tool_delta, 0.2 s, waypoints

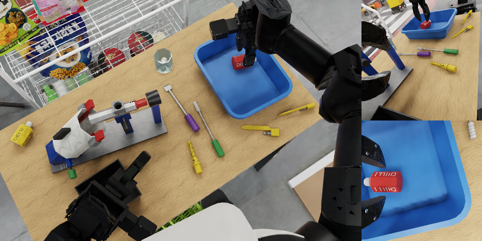R 206 1018 593, -1 100 0, -24 0 97, 54. L -100 892 213, 32 68 66, -58 69 -43, 38. Camera 1077, 0 94 34, 100 0 0

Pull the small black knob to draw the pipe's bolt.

R500500500500500500501 L472486509486483531499
